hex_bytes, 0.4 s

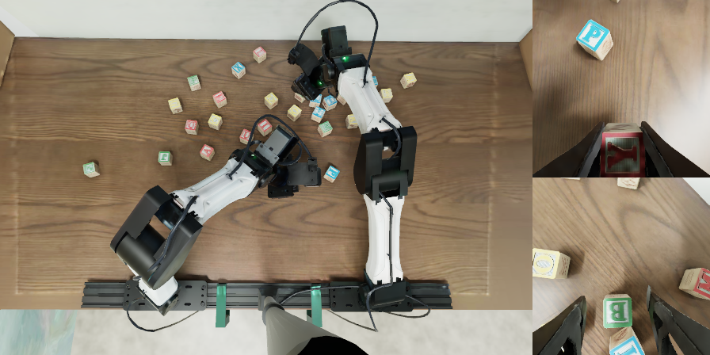R 109 840 544, -41 83 38, 65 -3 76, 50. L 89 846 250, 53 85 7, 1 7 -100, 29. Camera 909, 1 95 30, 100 -1 0

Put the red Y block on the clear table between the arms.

8008008008008008008267F67FC8077F380A7FCD1D
